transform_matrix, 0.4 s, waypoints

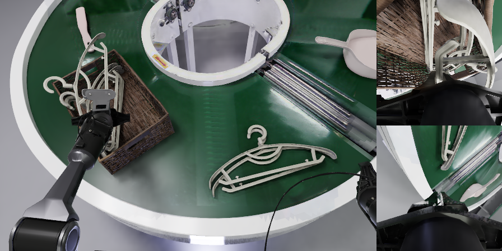R 203 -365 189, 62 -19 -76, 78 27 57, 6. L 444 320 159, 71 29 -64, -16 95 25, 10. Camera 3 10 879, 48 7 -87, 1 -100 -7
right matrix: -0.101 0.778 0.621 0.203 0.943 0.274 -0.190 -0.365 -0.317 0.566 -0.761 0.189; gripper: 0.006
left matrix: -0.681 -0.163 0.714 0.444 0.074 0.955 0.289 0.320 -0.728 0.250 -0.638 0.159; gripper: 0.010

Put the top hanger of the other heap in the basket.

right matrix: -0.104 0.783 0.613 0.204 0.944 0.273 -0.188 -0.365 -0.314 0.559 -0.767 0.189
left matrix: -0.703 -0.144 0.696 0.434 0.078 0.958 0.277 0.319 -0.707 0.250 -0.662 0.123; gripper: 0.000
